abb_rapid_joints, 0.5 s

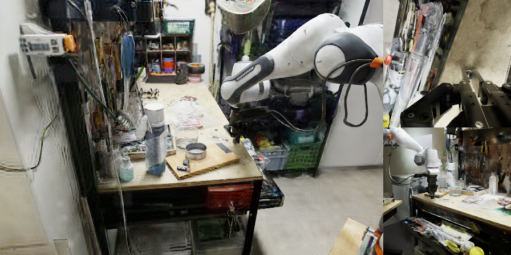R joints -7 26 -13 -103 8 130 -5, 620 -204 23, 1 -1 -100, 32 95 0, 13. Camera 74 631 564, 63 -64 -44, -71 -70 1
MoveAbsJ [-6.5,26.2,-12.9,-103.2,8.5,130.0,-5.4], vmax, fine, tool0;
g_MoveTo 13.0;

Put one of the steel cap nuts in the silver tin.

MoveAbsJ [-6.0,21.2,-13.5,-105.0,7.1,126.0,-5.0], vmax, fine, tool0;
g_MoveTo 0.2;
